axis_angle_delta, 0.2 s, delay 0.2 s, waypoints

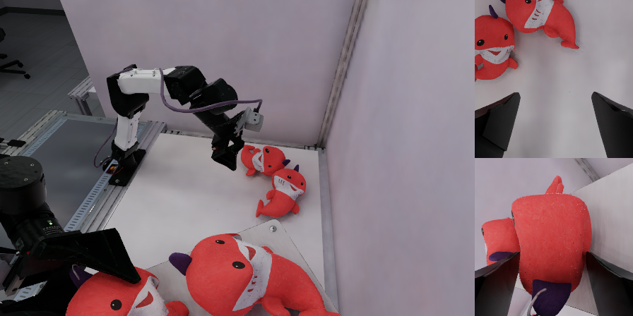R 368 -289 407, 81 -56 -18, -50 -50 -70, 81. L 460 183 254, 64 5 -77, 0 -100 -7, 91. Camera 561 -398 807, -12 71 -69, 99 17 0

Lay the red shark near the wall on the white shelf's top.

right position: -0.1 0.0 -0.4; rotation: 0.14 0.98 0.15 0.5; gripper: 4.2
left position: 3.3 0.6 -1.7; rotation: -0.05 -0.32 0.94 23.4
